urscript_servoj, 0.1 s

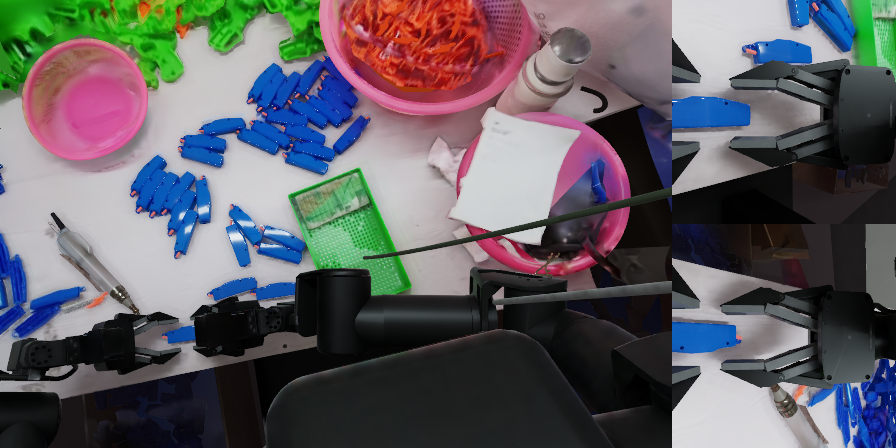R joints -19 -7 80 -91 -10 30 11, 171 266 29, 3 83 -56, 100 -3 1, 44. L joints 34 41 14 -90 -5 -29 -77, 174 322 27, -2 -71 -70, -100 3 0, 44. Camera 153 27 886, 19 -4 -98, -19 -98 0
servoj([-0.3346, -0.1272, 1.3887, -1.5938, -0.1696, 0.5172, 0.1887]) # right
rq_move(151) # right
servoj([0.5890, 0.7130, 0.2385, -1.5695, -0.0846, -0.5066, -1.3474]) # left
rq_move(149) # left

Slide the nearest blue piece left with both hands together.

servoj([-0.3367, -0.1589, 1.3904, -1.6175, -0.1953, 0.4684, 0.1832]) # right
rq_move(148) # right
servoj([0.6236, 0.7213, 0.2726, -1.6210, -0.0619, -0.4785, -1.3627]) # left
